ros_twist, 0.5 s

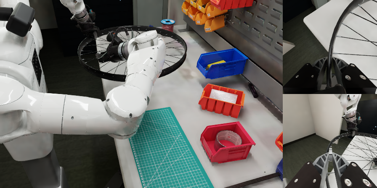R 270 274 161, -55 73 -40, 79 61 4, 8. L 258 662 69, 28 29 -92, 73 -68 1, 12. Camera 215 -670 653, 19 78 -60, 97 -24 0

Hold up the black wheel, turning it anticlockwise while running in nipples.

right_twist: {linear: {x: -0.002, y: 0.000, z: -0.001}, angular: {x: 0.00, y: 0.00, z: 0.00}}
right_gripper: {position: 0.000}
left_twist: {linear: {x: -0.013, y: -0.013, z: 0.000}, angular: {x: -0.01, y: 0.01, z: 0.08}}
left_gripper: {position: 0.000}
